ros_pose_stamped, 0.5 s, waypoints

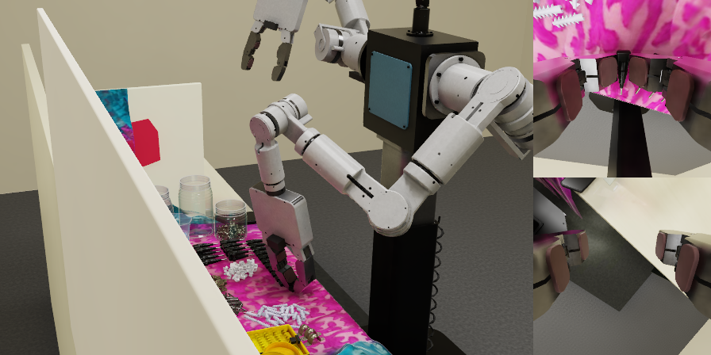R 256 -522 408, 30 -3 -95, 61 -76 22, 101. L 426 196 14, -23 -8 -97, 34 -94 0, 18. Camera 1044 1641 870, -33 -88 -34, -94 35 0
right_pose: {position: {x: 0.2563, y: -0.5217, z: 0.4084}, orientation: {x: 0.929, y: 0.338, z: 0.137, w: 0.067}}
right_gripper: {position: 0.1010}
left_pose: {position: {x: 0.4264, y: 0.1955, z: 0.0143}, orientation: {x: 0.977, y: 0.174, z: -0.123, w: 0.020}}
left_gripper: {position: 0.0177}

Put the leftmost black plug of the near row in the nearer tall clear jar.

left_pose: {position: {x: 0.4355, y: 0.1713, z: 0.0921}, orientation: {x: 0.983, y: 0.149, z: -0.102, w: 0.032}}
left_gripper: {position: 0.0168}
